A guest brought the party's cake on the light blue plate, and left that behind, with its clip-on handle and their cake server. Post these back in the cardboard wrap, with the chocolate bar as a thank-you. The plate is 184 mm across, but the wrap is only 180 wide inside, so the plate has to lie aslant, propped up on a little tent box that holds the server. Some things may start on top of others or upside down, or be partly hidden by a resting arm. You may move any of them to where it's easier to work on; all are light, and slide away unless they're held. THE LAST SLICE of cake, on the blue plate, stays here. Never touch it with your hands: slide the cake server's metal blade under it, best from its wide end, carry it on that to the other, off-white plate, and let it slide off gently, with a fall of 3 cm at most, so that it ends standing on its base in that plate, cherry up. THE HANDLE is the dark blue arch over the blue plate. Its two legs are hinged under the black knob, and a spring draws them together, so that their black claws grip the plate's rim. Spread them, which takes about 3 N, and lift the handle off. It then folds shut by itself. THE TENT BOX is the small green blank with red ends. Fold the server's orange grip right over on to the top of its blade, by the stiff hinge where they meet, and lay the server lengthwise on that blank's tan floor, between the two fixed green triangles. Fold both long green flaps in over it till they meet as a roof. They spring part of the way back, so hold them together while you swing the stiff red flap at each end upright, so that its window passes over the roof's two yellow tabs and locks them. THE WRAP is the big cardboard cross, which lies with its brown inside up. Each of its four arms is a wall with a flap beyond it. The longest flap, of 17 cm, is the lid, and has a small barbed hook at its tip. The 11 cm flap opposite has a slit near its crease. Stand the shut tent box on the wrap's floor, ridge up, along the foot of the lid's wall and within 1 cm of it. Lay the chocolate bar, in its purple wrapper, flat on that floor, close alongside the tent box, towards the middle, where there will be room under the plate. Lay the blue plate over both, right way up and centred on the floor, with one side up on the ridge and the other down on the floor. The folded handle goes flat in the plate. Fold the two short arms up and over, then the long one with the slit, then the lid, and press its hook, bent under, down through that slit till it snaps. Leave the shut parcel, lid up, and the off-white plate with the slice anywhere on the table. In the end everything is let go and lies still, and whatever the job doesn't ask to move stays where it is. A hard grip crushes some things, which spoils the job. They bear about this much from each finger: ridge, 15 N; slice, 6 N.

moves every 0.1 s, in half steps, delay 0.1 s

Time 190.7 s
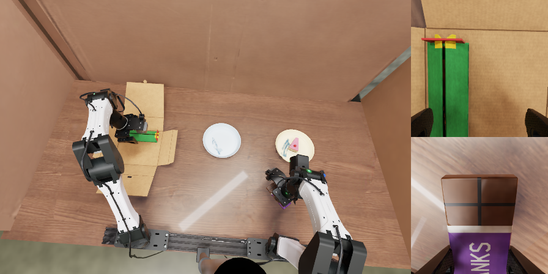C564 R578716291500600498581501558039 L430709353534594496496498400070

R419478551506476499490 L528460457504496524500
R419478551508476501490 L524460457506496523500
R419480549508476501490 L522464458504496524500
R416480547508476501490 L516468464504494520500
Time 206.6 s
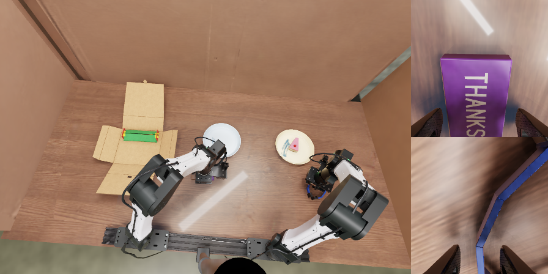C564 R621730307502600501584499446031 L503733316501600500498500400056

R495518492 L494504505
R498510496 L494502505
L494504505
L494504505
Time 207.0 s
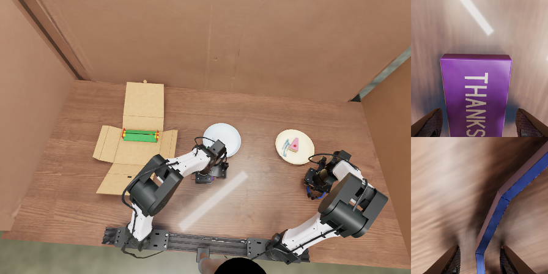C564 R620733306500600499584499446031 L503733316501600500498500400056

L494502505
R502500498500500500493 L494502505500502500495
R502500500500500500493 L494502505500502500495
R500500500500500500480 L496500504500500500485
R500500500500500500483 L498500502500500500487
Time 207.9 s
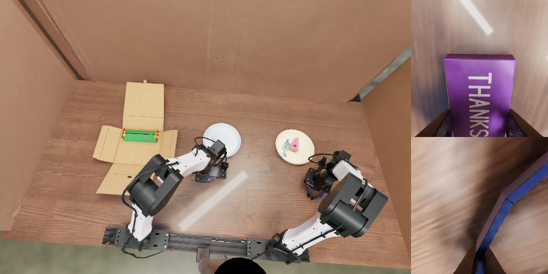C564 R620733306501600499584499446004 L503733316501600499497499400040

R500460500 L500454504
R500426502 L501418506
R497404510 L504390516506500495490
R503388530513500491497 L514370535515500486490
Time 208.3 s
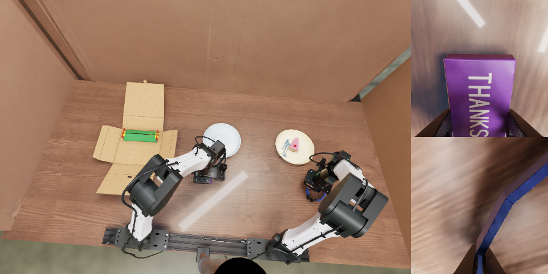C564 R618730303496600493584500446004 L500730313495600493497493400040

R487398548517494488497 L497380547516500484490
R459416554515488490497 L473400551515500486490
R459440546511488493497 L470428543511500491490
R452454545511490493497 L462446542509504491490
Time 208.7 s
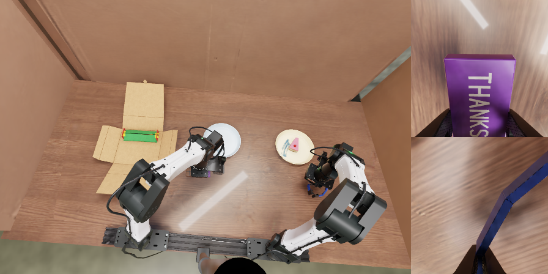C564 R614720306498600495586499449004 L497717317497600496499496400040

R447458550511490493497 L453454547511506491490
R431460553512488495497 L437456553511506491490
R425464552512488495497 L429460550509506493490
R425464550510490497497 L428466546507508493490
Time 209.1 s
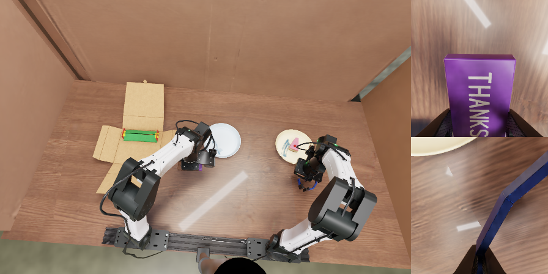C564 R603719312499600495590499456004 L487715323499600497500497400040

R423464548510490497497 L426470542508510495490
R423466550512490497497 L424472540508510495490
R425466554512490497497 L424472540508510495490
R425466556512490497497 L424472542508510495490
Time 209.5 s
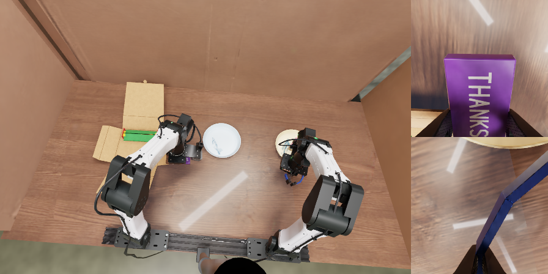C564 R590718318500600495593498463004 L474715330499600497500497400040

R423468556510490499497 L426472544508510495490
R421476552508490499497 L426472548508510495490
R421482550506490499497 L427472552508510495490
R419482549504490500497 L427478552506510497490
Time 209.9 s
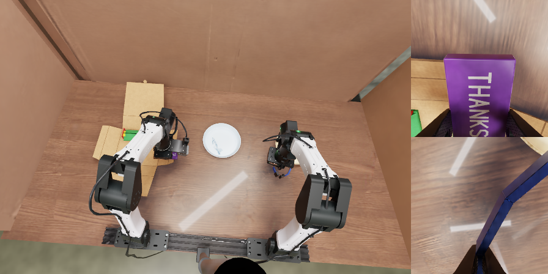C564 R577716325501600498596499471004 L461713335500600499499499400040

R419482549504490500497 L426484548504510498490
R419482549506488501497 L426486548504510498490
R419482549506488501497 L425484550504508498490
R417480549506488501497 L425484550504508498490
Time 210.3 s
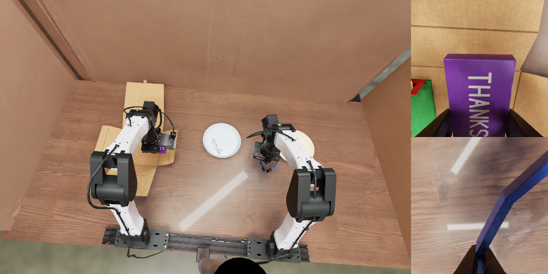C564 R564716331501600498598498478004 L448713342500600499499499400040

R415480549504488502497 L425484550504508498490
R414482547504488502497 L428488546504508498490
R414482547506488501497 L432492545506508497490
R414482547506488501497 L436494541504508498490
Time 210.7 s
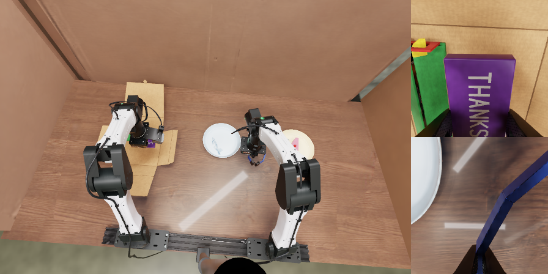C564 R550716337501600498599498486004 L435713348500600499498499400040

R414482545506488501497 L453504533504508498490
R412482547506488501497 L468512525504508498490
R414482545504488502497 L480518520504506498490
R414482545504486502497 L486518520506504497490
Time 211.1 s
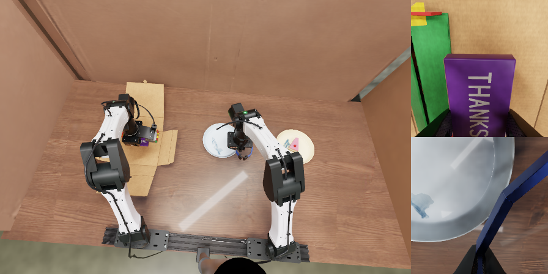C564 R537716344502600498600498493004 L428717351500600497496497400040

R412484545506486501497 L490518517506502497490
R416484543506486501497 L495518509
R439484530506490501497 L498516500
R450492525506492501497 L498516496
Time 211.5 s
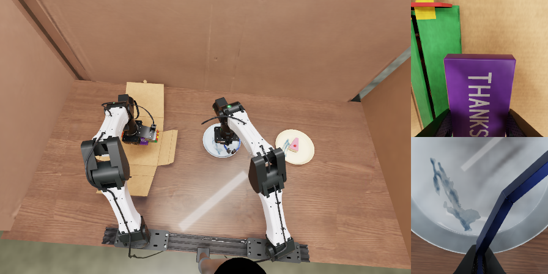C564 R524716350502600498600498501004 L427719353500600500495500400040

R458496522504494502497 L498512498
R456500525504492502497 L498510500
R461500516504492502497 L498508498
R471502511504494502497 L498506498
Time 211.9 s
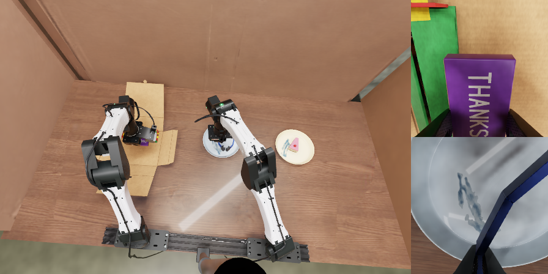C564 R518718353502600499600499504004 L427721353500600500495500400040

R483502506504496502497 L498506498
R486502505 L498504500
R490506503 L498504500
R492510499 L498504500
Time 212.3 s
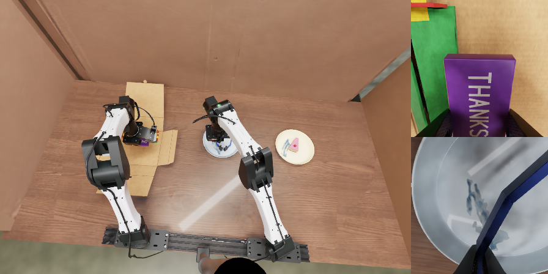C564 R517720354501600500600499505004 L427721353500600500495500400040

R492514497
R493514495
R492510497
R493504495
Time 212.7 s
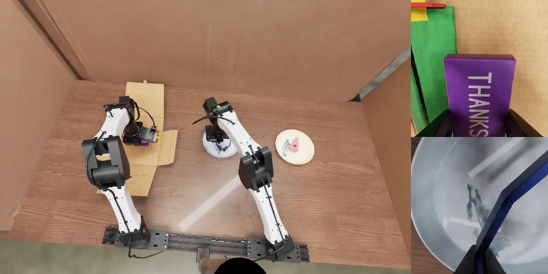C564 R516722354501600500600499505004 L427722353500600499495499400040

R492498497
R492498497
R492498497
R492498497
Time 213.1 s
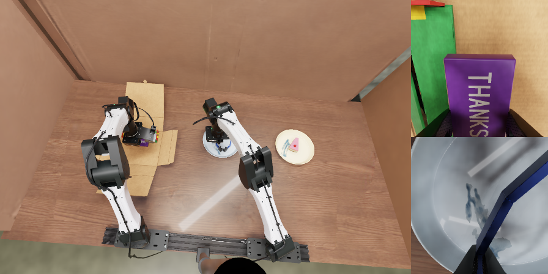C564 R516723354501600499600499505004 L427722353501600499494499400040

R492498497
R492498497
R492498497
R492498497
R494498497
R496496498
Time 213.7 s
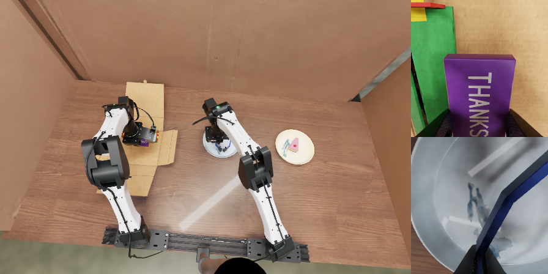C564 R516723354501600499600499505004 L427722353502600499494499400040

hold
R500496500
R500496500
R500496500
R500496500
R500496500
R500496500
R500496500
R500496500
R500496500
R500496502
R500496502
R500494502
R500500502 L498502500
R498504502 L498506500
R498516500 L498518496
R498524498 L499528492
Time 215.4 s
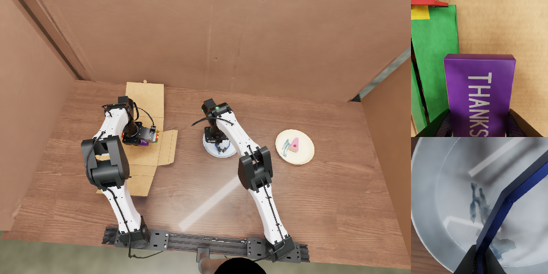C564 R515724354501600500600499506004 L426722354501600501495501400040

R498528496 L502536484
R498522498 L504540476492500499490
R498518498 L504538476492500499490
R500510500 L504528478492500499490
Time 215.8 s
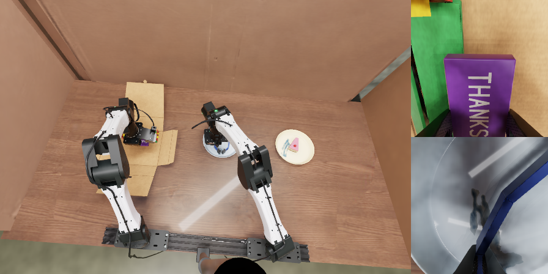C564 R515728353501600500600499506004 L426726355501600503495503400040

R500510498 L502524480494500499490
R500508500 L502526482494500501490
R500508500 L502524482494502501490
R500506498 L504524481492502499490
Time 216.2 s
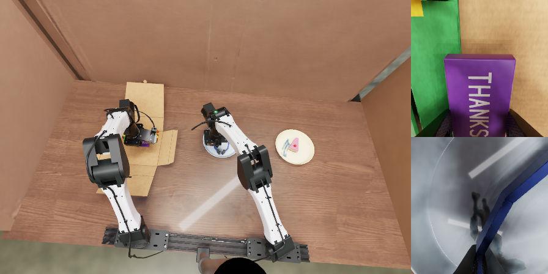C564 R515730353501600500600499506004 L426728355501600503495503400040

R500504500 L504524481492502499490
R500504498 L504522483494502501490
L503518486
L502514484
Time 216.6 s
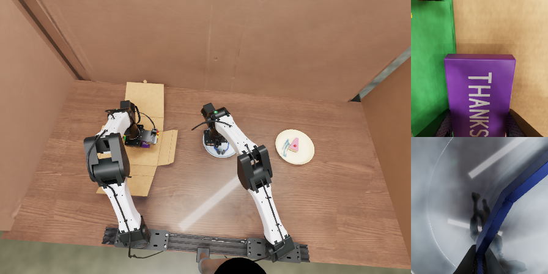C564 R515730353501600500600499506004 L426730354501600502495502400040

L504514481494500501490
L504514481494502501490
L504514481494502501490
L504514481494502501490
L504514481494502501490
L504514481494502501490
L505512485
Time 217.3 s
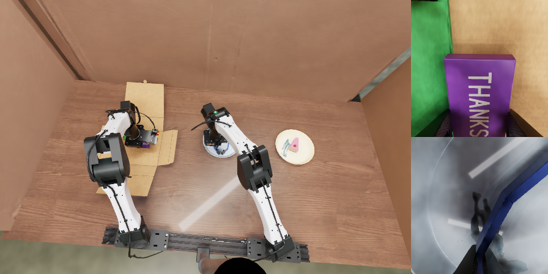C564 R515730353501600500600499506004 L426731354501600501495502400040

L501506492
L500502496
hold
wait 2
R502502500500500500514 L500500498498500500504
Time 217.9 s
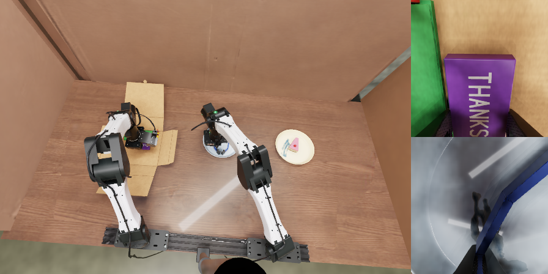C564 R515730353501600500600499506004 L426732353501600500494500400040

hold
R502502500500500500508 L500500498498500500514
hold
R500496502502500500508
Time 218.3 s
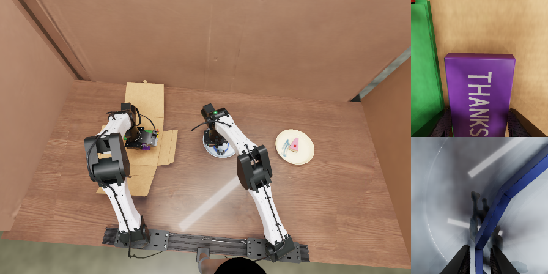C564 R515731353501600499600499506016 L426732352501600500494500400048

R498492504502500500508 L500498500500500500493
R499470506502500500505 L500490502500500500493
R497450508 L500482504
R501410508 L499458506
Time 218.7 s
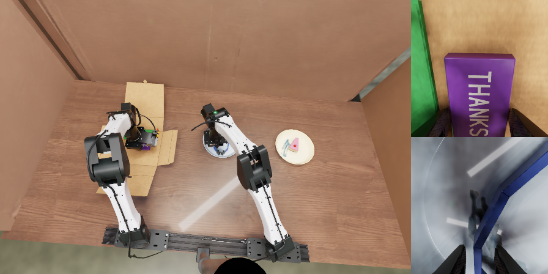C564 R515730353502600498600498506023 L426732352501600500494500400046

R509382505506500503500 L497436510
R520396502515490509500 L498408518508500501500
R531412505524478516500 L500390524512500503500
R534426497520476514500 L501394526514500503500
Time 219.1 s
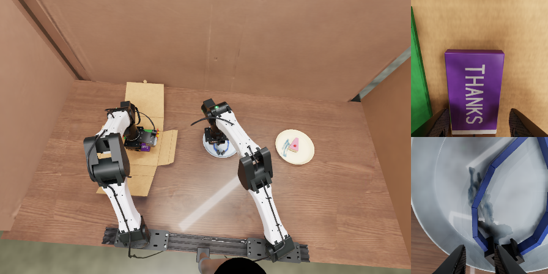C564 R516721351502600498600498508023 L427727349502600493494493400046

R549426491522468518495 L513396531516492502500
R557434490526462521495 L529402529514484501500
R570436475526454521493 L547416527510470497500
R572434473527450523500 L559426528508458495500
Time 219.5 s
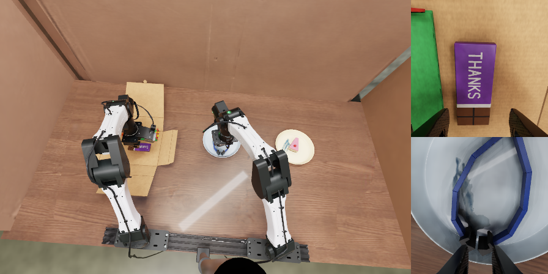C564 R524717349496600508598503521018 L428718350502600492497492400046

R568434473529446525495 L571442529505450491500
R566438473529444525500 L579456526503444488500
R561442470529442525495 L585470523499442486500
R559444470531442525500 L589482521495440486500
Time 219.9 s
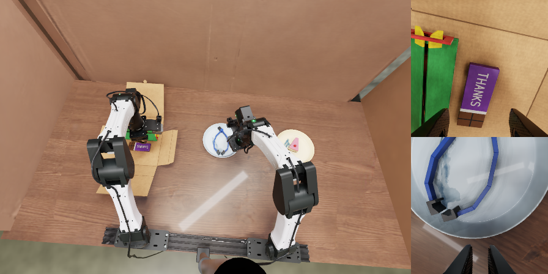C564 R538712344483597517591509542012 L437712353506600492518491402046

R557444470533440525500 L591488521492438485494
R557442472535440525500 L590488519490438485494
R554442474537440524500 L590486519492438485500
R552442475539440526500 L590484519492438485500
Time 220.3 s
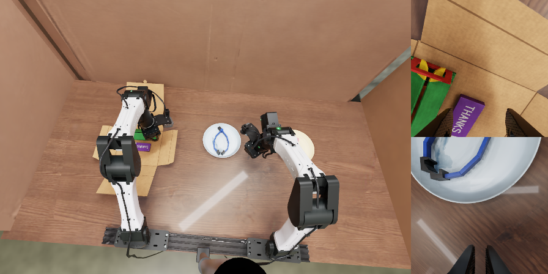C564 R550710339469593520578512562010 L449712355513599490542485411041

R540444478537446524500 L592484519490438485500
R530448479534452523500 L592484519490438483500
R514452484530460517491 L592484517488438483500
R505454489526468515491 L592484517488440483500
